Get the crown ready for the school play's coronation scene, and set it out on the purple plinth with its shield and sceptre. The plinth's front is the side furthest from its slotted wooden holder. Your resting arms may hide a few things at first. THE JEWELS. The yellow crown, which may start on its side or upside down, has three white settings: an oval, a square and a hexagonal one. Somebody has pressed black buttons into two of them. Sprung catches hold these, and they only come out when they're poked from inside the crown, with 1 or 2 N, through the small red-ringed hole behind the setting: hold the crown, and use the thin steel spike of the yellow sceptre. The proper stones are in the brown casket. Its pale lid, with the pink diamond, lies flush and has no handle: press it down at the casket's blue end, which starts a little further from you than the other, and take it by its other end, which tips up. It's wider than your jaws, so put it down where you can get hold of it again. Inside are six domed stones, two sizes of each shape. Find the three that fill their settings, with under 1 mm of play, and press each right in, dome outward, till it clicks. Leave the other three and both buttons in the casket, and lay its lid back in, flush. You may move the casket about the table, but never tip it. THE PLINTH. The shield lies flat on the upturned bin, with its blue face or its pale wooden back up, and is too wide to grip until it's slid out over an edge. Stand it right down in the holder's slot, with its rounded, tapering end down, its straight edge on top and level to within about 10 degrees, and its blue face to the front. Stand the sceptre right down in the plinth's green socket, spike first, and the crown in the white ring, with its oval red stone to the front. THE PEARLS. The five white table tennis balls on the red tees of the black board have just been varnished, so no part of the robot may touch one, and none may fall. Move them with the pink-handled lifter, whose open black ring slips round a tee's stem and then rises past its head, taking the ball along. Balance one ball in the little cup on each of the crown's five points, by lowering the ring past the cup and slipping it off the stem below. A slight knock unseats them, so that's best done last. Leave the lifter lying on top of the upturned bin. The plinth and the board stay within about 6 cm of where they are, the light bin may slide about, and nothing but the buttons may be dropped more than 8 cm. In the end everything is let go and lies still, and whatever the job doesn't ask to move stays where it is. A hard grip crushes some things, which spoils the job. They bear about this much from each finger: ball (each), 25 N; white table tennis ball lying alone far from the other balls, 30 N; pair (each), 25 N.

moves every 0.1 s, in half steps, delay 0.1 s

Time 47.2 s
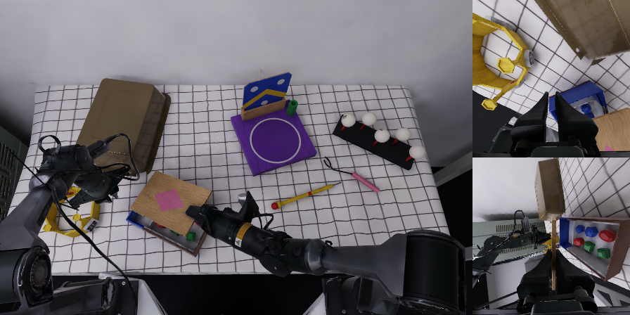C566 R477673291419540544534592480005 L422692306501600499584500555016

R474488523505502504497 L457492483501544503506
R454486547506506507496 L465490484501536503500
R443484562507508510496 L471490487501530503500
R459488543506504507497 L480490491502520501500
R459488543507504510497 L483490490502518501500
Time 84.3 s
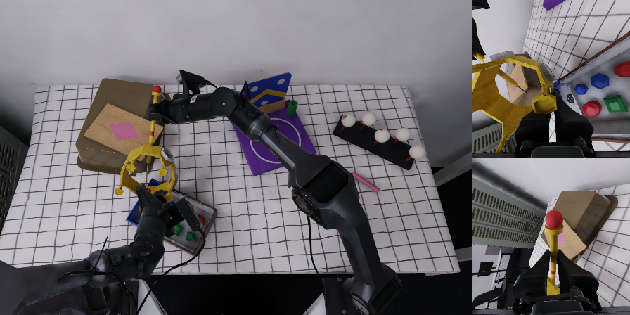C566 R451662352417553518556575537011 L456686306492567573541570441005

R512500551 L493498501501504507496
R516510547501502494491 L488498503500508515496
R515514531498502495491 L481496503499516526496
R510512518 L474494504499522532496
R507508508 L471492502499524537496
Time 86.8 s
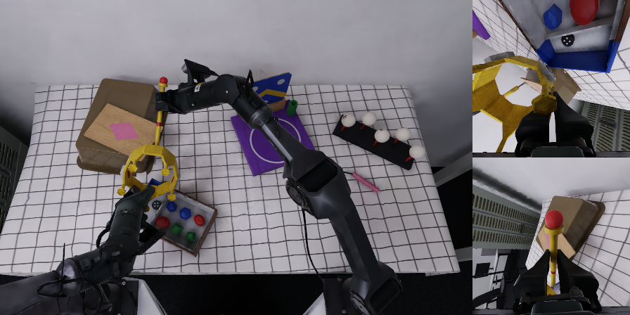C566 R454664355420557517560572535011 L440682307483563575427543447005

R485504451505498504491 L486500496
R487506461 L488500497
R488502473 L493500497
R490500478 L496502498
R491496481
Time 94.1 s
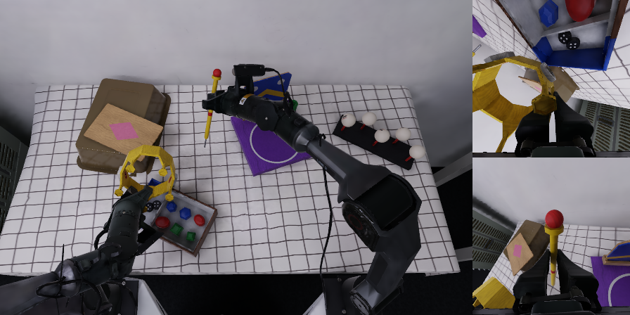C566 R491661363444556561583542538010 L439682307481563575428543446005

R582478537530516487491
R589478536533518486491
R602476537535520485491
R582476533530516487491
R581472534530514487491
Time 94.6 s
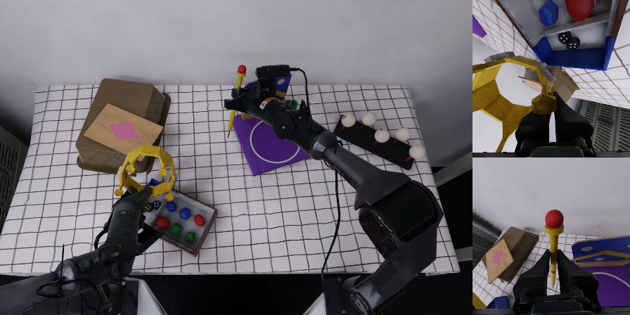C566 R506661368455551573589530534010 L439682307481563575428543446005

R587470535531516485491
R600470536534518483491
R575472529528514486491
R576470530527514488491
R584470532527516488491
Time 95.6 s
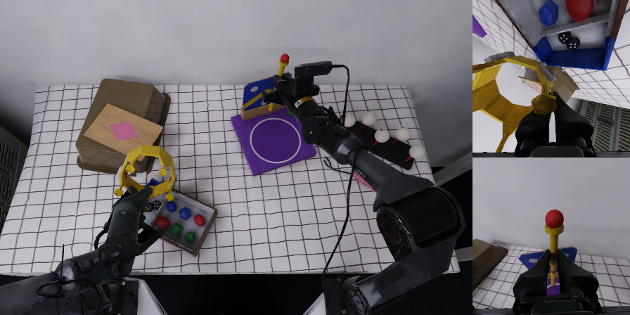C566 R533658377475538589597511523010 L439682307481563575428543446005

R564470523524512487491
R555470518521510488491
R548472515518508489491
R541476512516508490491
R537478510515506491491
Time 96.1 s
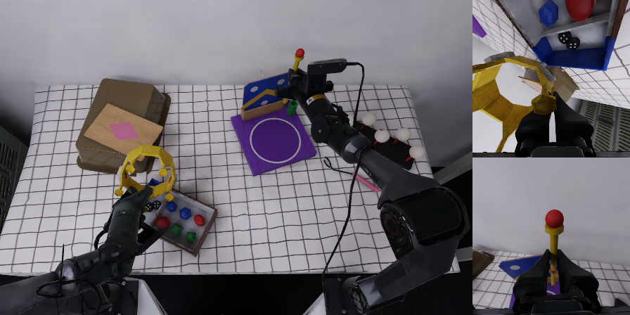C566 R541656379481533592598505518010 L439682307481563575428543446005

R536476512515506491491
R536478512515506491491
R534478511515506491491
R531478510514506493491
R525482507511504494491
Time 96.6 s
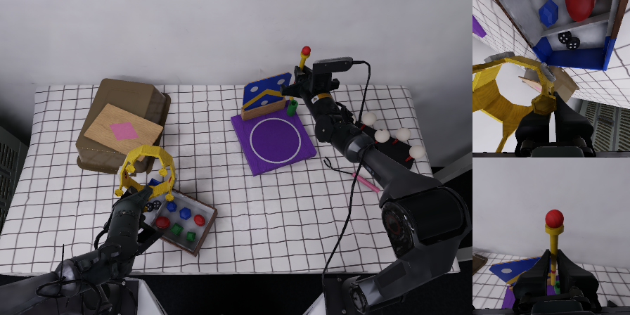C566 R545655381484531594599503516010 L439682307481563575428543446005

R522484505511504494491
R518486504511504494491
R517484506511504494491
R515484505510502493491
R515486505509502495491
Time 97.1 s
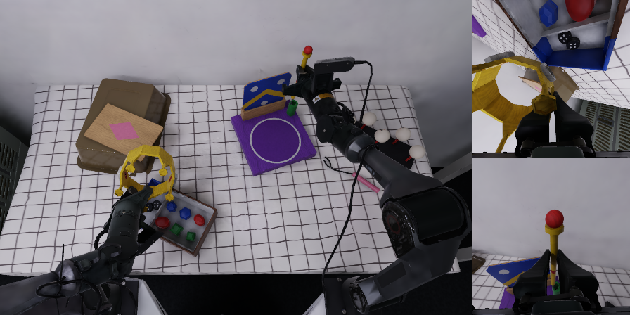C566 R546654381485529594599502515010 L439682307481563575428543446005

R514488504508502497491
R510492502506502496491
R504494500
hold
hold
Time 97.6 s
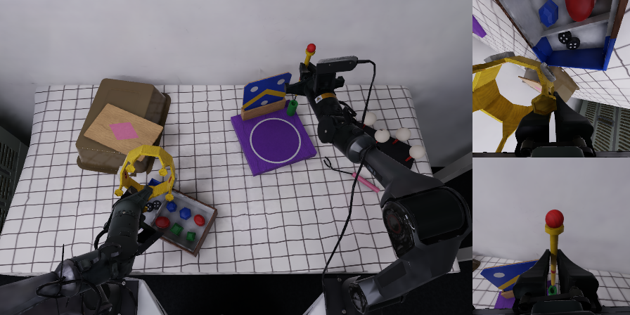C566 R547653381486526595599499515010 L439682307481563575428543446005

hold
hold
R498516499
R496532498497500501491
R496546500
R493556501
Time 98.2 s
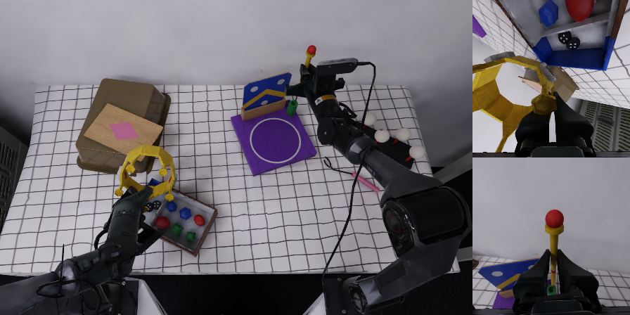C566 R548656381487526596599499514010 L439682307481563575428543446005

R493550501
R493548501
R493538501
R493534501
R493530501
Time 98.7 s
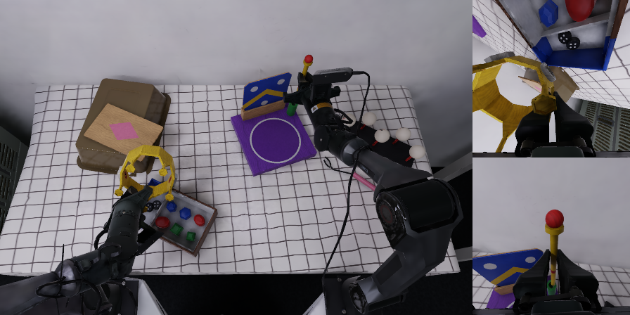C566 R548662381487526596599499514010 L439682307481563575428543446005

R493526501
R493530501
R493536501
R493542501
R494542499494498499491
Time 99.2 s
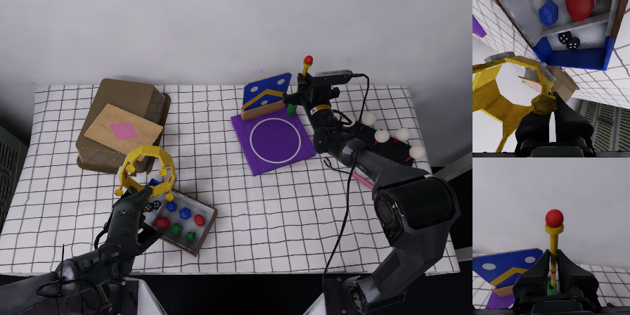C566 R548662381487524596599500513010 L439682307481563575428543446005

R492542499492498499491
R492542499492498499491
R492542499490498498491
R493542497490498498491
R493542497490496498491
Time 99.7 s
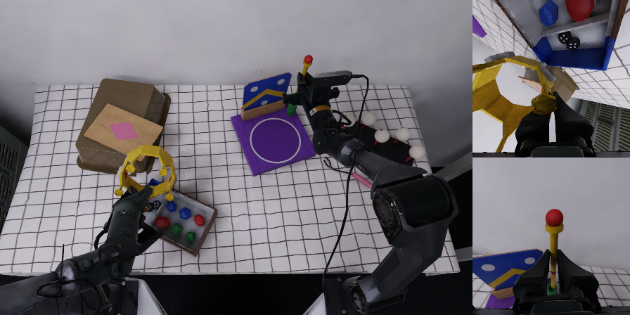C566 R548662382487522597599500513010 L439682307481563575428543446005

R495540498490498498491
R495538496489498500491
R497532497490498498491
hold
R502496496
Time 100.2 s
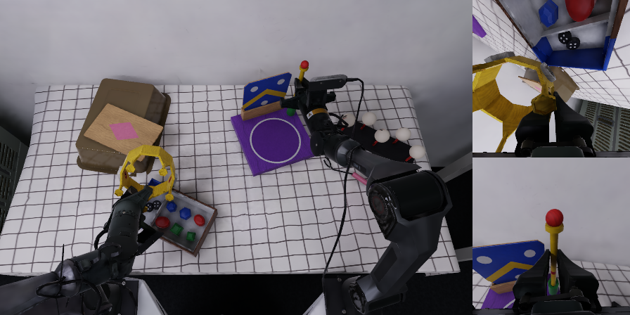C566 R547668382486526596599499515011 L439682307481563575428543446005

R502498496
hold
hold
hold
hold
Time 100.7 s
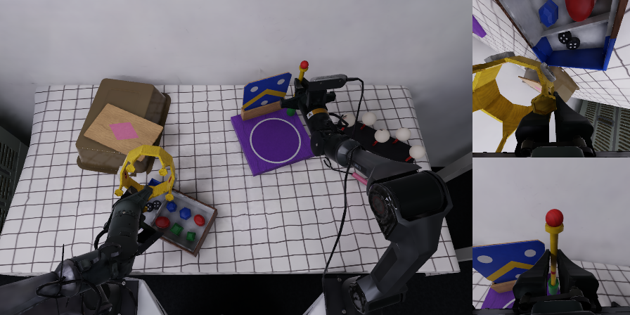C566 R547668381486527595599499515011 L439682307481563575428543446005

hold
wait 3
R500498500500500500527
R499498502500500500527
R500494504502502501519
R500476511510502502500
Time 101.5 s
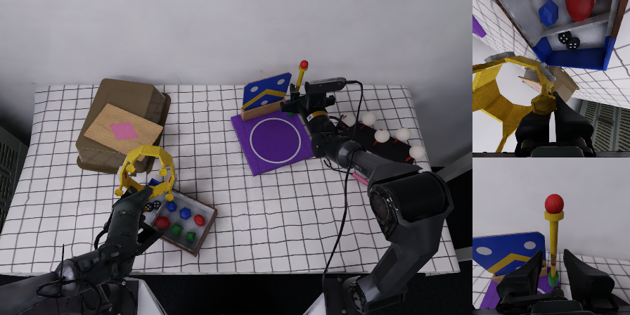C566 R547672380486532594599499516036 L439682307481563575428543446005

R500472511510502502500
R500474511510502502500
R500478509508502501500
R501478483506500501500
R502482457
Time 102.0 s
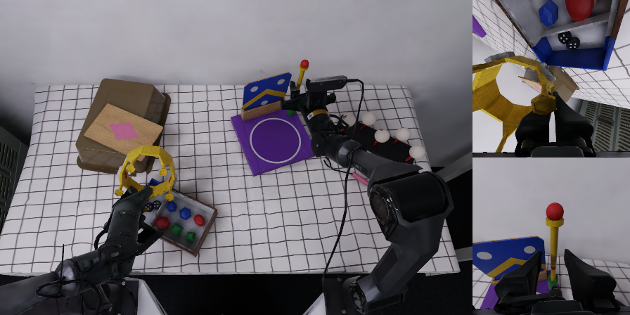C566 R547669381486528595599499515036 L439682307481563575428543446005

R499490434495496502500 L522490505500496491496
R493498424487494505500 L545480512499494482496
R490504445489496504500 L570468516499490473496
R491510467489496504500 L583466516499488469496
R494512484493498501500 L577468513499488469496
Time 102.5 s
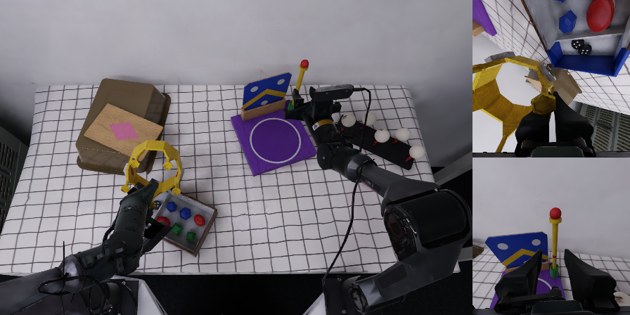C566 R547666371484530594599500516036 L448678309485565574435550442005

R497512488493498501500 L579472509494484469496
R496510489 L583472507493482466496
R498510490 L575476503493484471496
R497508492 L578480498490484469496
R498504495 L582484493488482468496
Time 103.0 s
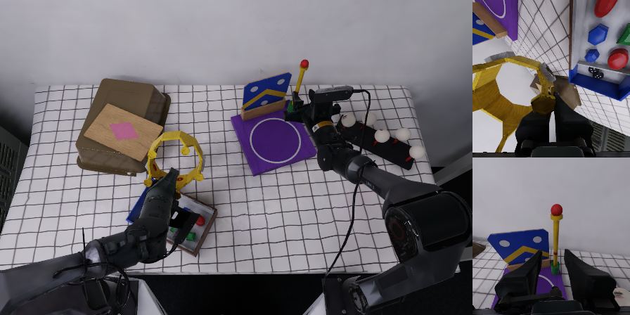C566 R547667370484532593599501516036 L463674310490571569452558434005

R497502497 L571486493488484473496
L574490487486482472496
L580494483483480470496
L568494487486484474496
R485516484488496503500 L572498482483484475496
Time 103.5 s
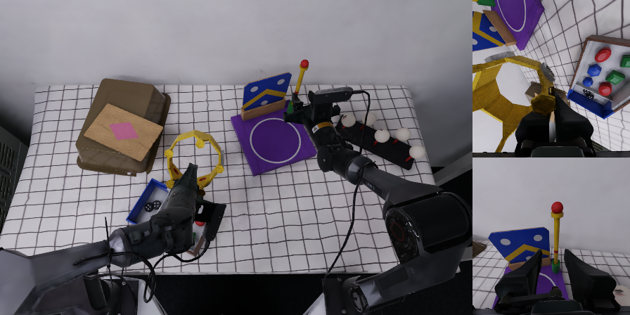C566 R547667369484533593599502517036 L478673308495580559473556422005

R470532469473492507500 L578500478481480474496
R472532470475492506500 L566500481484484477496
R473536463471492507494 L568502476481482478496
R472538455466492507494 L573504469478480477496
R478532461472494505500 L564502474481484478496
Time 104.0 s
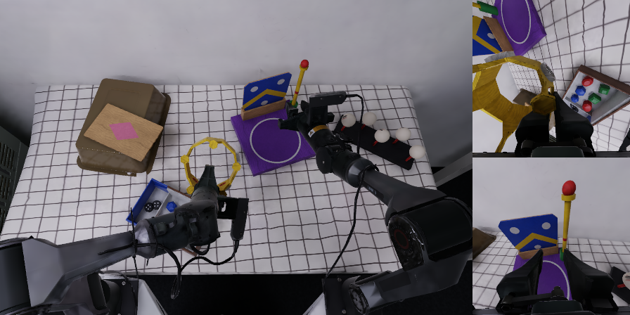C566 R541673361477550584597511521031 L491675303498588547491547412005

R479534453468494503500 L569506470479484479496
R481538445464494501500 L575508466477482479496
R486532454469496501500 L564506470480484482496
R490534445467498500495 L567508464477482483496
R492536435463500499495 L571512460473478481496
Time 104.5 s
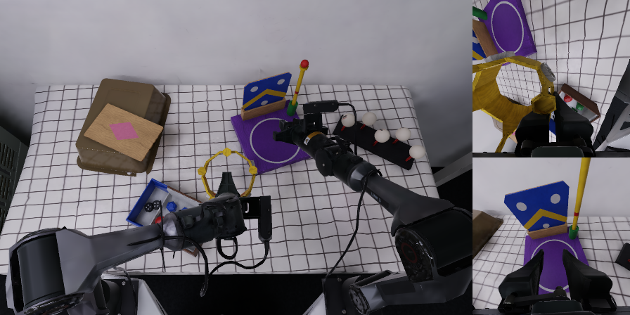C566 R538679352474565571596517520028 L501678298501594535505535406005

R494526449470500498500 L559508467479484484496
R500528441467502496500 L556514464476482485496
R504530432463502494500 L559518463473478488496
R504522447471502496500 L549514469478482490496
R509520441468504492500 L544518470475480491496
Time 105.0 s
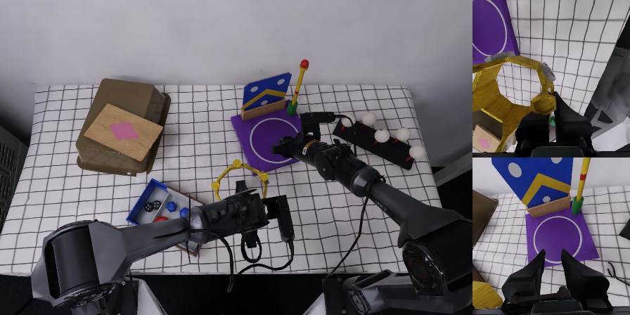C566 R538685339476581554597518516026 L512683290503598517521516404005

R515520432465508491500 L543522469473478492496
R513514442471506491500 L537516477477480492496
R516510450475506491500 L534522474476478494496
R516506455480506491500 L532528473474474495496
R512504468485504493500 L528536477477478496496
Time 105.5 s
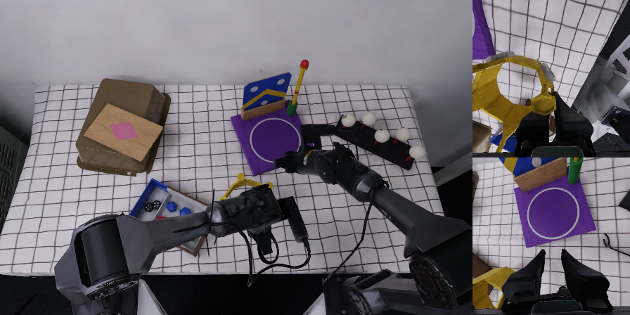C566 R541687327483591538599515508026 L517690284502600501534500406005

R507502484493502497500 L522536486484484497496
R502500495 L518526495491490496496
R500500500 L519520502496494494496
L518516504501496494496
L518514504501498492496
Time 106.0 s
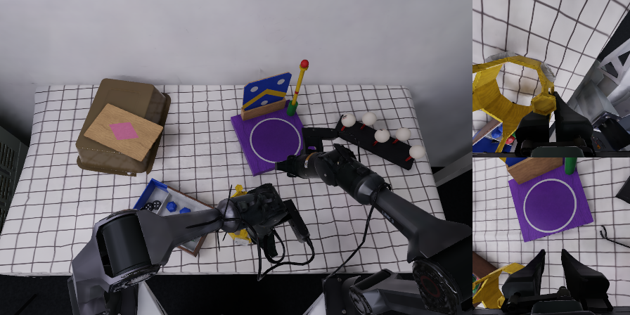C566 R541687325485592536599514507026 L517697281498600492540493409005

L515514505501498492496
L514514504501498492496
L514514502501498494496
L516514503502498495496
L515508505503500493496
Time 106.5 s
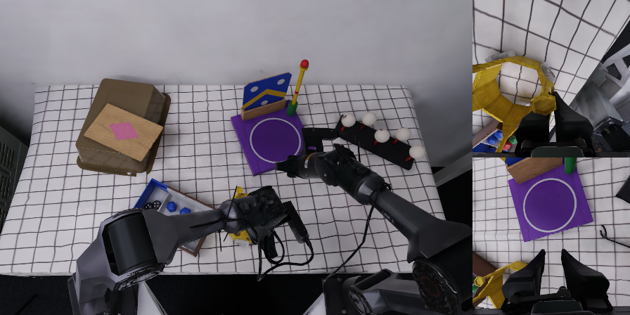C566 R541687325485592535599514507026 L518701281498600492541493409005

L515502505503498493496
L515502505503500493496
L515502505501500492496
L513500506503500493496
L513500506503500493514
L512500503502500495508
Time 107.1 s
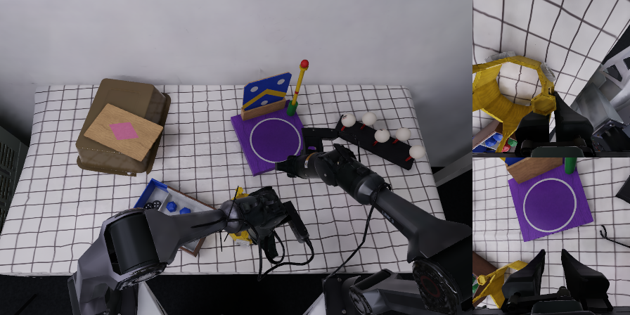C566 R541687325485592535599514507026 L518701282499600492541493409008

L507500503
hold
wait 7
L499478502
L498456504
L498428505501498498500
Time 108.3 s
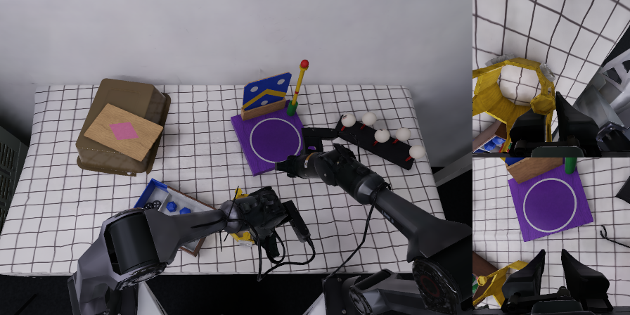C566 R541687325485592535599514507026 L520700282501600493541493409013

L497406507502498495500
L497424507
R495506476492498499500 L479434521503492493504
R490512454486496496500 L460438535507484490500
R489512451486496496500 L458446534507484490500
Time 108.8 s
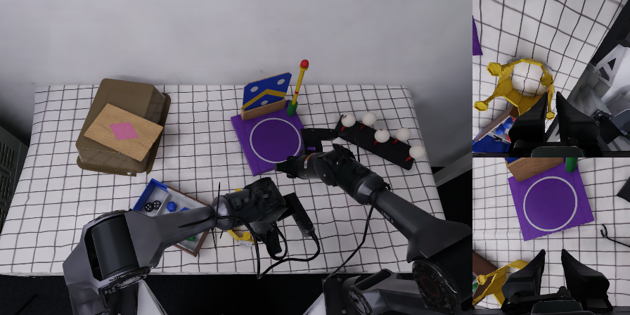C566 R540688323485593532599513509026 L518686285506600495543493410016

R484512438483496494500 L448460533507480490508
R480514427477496492500 L434470534508476493508
R478516418474494490500 L425474539509472491500
R488512435479498493500 L446478533508478493500
R488508449484498493500 L442486526507478494507
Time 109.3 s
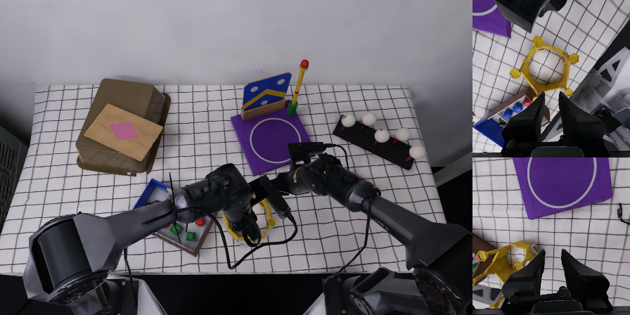C566 R536691309490598517599508514026 L504680291512599500556494418025

R486506454484498493500 L433494522506476496507
R482504452484498493500 L418498520506474496500
R485504465487500494500 L439496519506480496500
R486504472487500494500 L440500512505480498507
R485502476489500495500 L431506506507478499507
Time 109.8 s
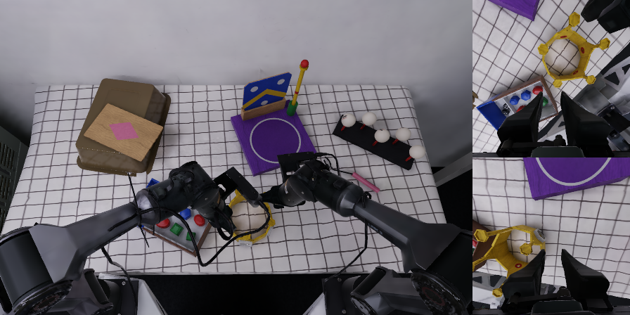C566 R532691302494599509598504517026 L490681293512599504567495426035

R481502474487500494500 L420512503506476501500
R486502478489502495500 L439508503504480500500
R485502480489502495500 L442512498504482500500
R482502481491502496500 L442516493502482501500
R481502483491502496500 L441520491502482501500
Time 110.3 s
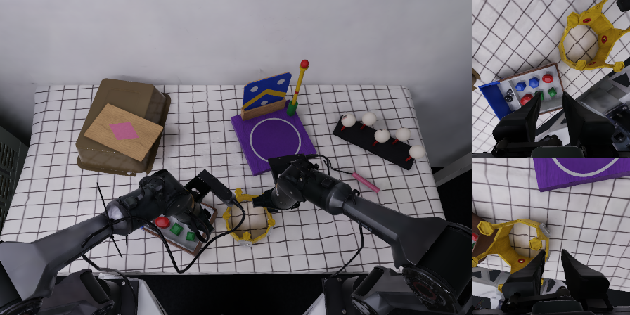C566 R529691300498600504598501520026 L477685291510599506575496434036

R483502484493502497500 L448516494502484501500
R488502488493504497500 L464510497502488501500
R493502490495504498500 L472506498502490501500
R497500492496504498500 L477506498502492501500
R499500493 L478506499502492501500
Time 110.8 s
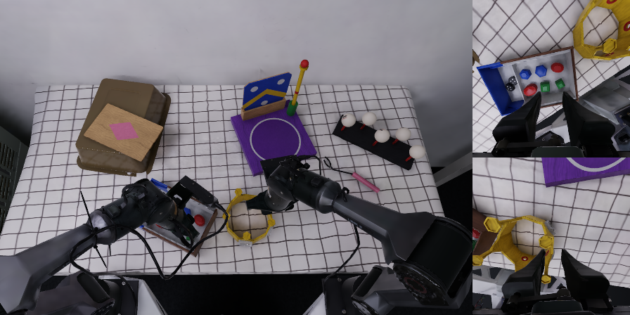C566 R527692298500600501598500521026 L469688289508600506580497440036

R501500494 L481506498503492499500
R501502494497506501500 L483504499503494499500
R500502496497506501500 L485502500503494499500
R500502496 L485502500502494501500
R502500496 L487502501502494501500
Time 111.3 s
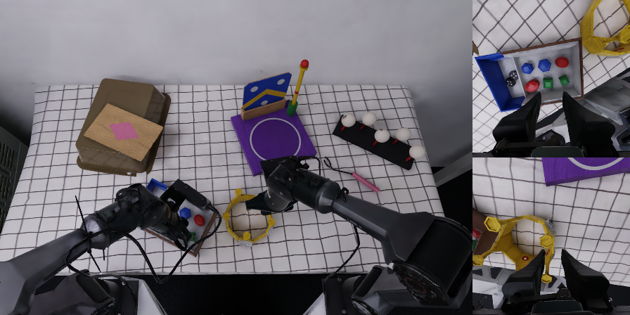C566 R526691298500600501598500520026 L465690287507600505581497442036

L490500502
L494498504
L498496505
L498496505
L498496505
L498496505
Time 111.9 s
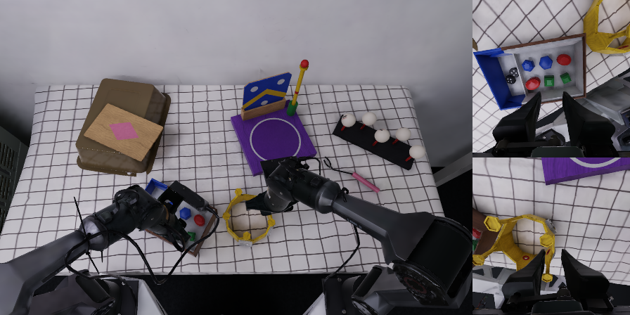C566 R526691297500600500598500519026 L465690287507600505582498443036

L498496505
L498498504
hold
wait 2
R502518496500502500493
R502530496501504498493
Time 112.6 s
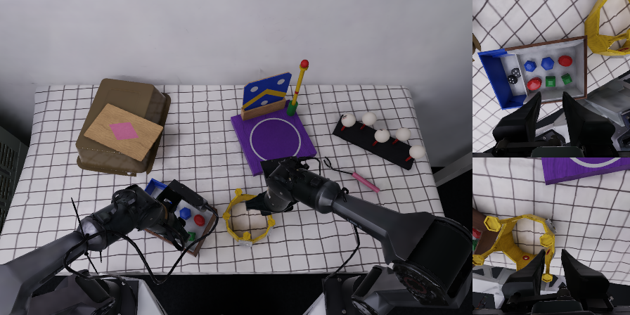C566 R527692297501600500598499519023 L464690287507600506583498444036

R501532498
R496530505
R495526506
R495524506
R497522507
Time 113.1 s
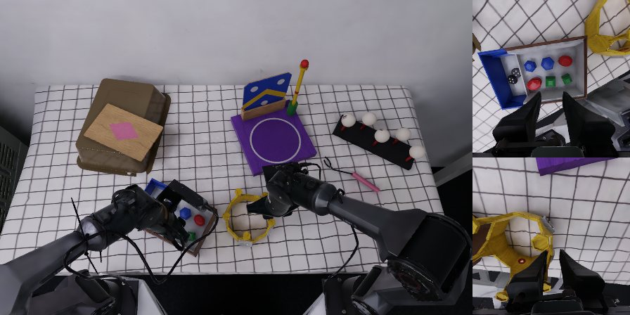C566 R528698296501600499599499516020 L464690287507600506583498444036

R497520507
R497522507
R497522507
R498518505
R498512505
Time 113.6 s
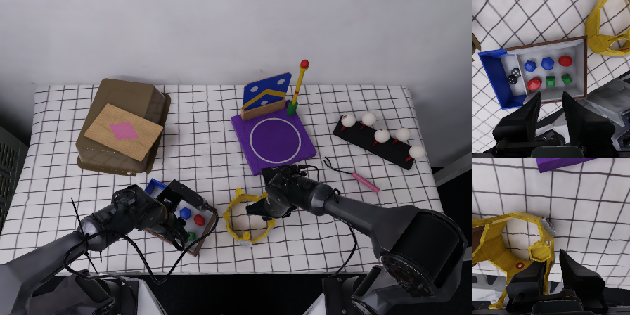C566 R527701296501600499599499516020 L464690287507600506583498444036

R500508504
R500506504
R500506504
R500506504
R500504504
hold
